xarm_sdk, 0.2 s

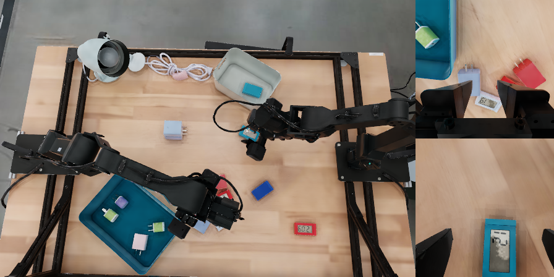R 74 -119 61, 21 54 -82, 93 -36 1, 73. L -157 38 87, 0 0 -100, 86 -51 0, 38. Camera -229 -3 999, 28 1 -96, 2 -100 -1
right.set_servo_cartesian([74.5, -118.8, 60.6, 179.5, -35.3, 69.3])
right.set_gripper_position(775)
left.set_servo_cartesian([-156.8, 37.7, 86.9, 179.8, 0.2, 59.2])
left.set_gripper_position(401)

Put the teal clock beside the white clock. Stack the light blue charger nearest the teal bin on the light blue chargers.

right.set_servo_cartesian([74.7, -125.0, 59.1, 179.5, -35.5, 68.8])
right.set_gripper_position(780)
left.set_servo_cartesian([-156.4, 32.0, 83.8, 179.8, 0.3, 59.4])
left.set_gripper_position(409)
